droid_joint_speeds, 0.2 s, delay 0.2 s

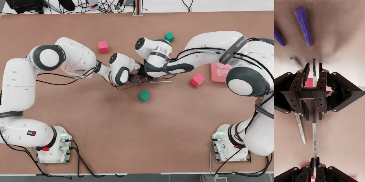R joints 41 33 8 -102 -26 105 -27, 413 -188 85, 1 -56 -83, 100 2 0, 9. L joints -9 65 -47 -109 4 188 -119, 410 -102 17, 1 -73 -68, 100 2 0, 26. Camera -93 21 1040, 36 0 -93, -1 -100 -1

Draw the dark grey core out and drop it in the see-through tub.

[0.00, 0.00, 0.00, 0.00, 0.00, -0.01, -0.01, 1.00, 0.00, 0.00, 0.00, 0.01, 0.00, 0.00, 0.00, 0.71]
